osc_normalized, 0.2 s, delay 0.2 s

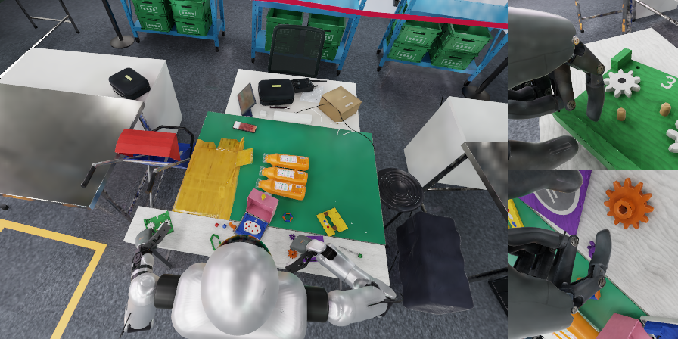R 273 -244 53, 0 2 -100, 49 87 2, 37, tips 16 98 123, 8 135 140, -4 97 79, -24 102 82, -45 98 76. L 301 496 18, 42 -9 -90, -83 -44 -34, 20, tips 4 -108 113, -4 -127 140, -11 -95 78, -31 -98 78, -52 -94 71. Camera -85 -23 1341, 54 2 -84, 8 -100 3

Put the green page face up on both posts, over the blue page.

[0.000, 0.000, 0.000, 0.000, 0.000, 0.000, 0.27, 0.000, 0.000, 0.000, 0.000, 0.000, 0.000, 0.000, 0.000, 0.000, 0.000, 0.000, 0.000, 0.000, 0.000, 0.000, 0.000, 0.000, -0.017, -0.007, 0.000, 0.000, 1.00, 0.004, -0.004, -0.008, 0.000, 0.000, 0.000, 0.000, 0.000, 0.000, 0.000, 0.000, 0.000, 0.000, 0.000, 0.000]
